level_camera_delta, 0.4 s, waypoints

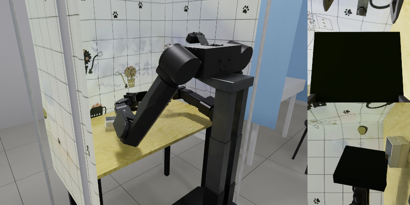R 18 436 1347, -96 -1 -27, -1 100 0, 99. L -101 448 1294, 54 -3 84, 15 99 -6, 69. Camera 598, 0 34 94, 100 0 0

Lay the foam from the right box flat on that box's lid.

R544499531500527500501 L504508500494491475497
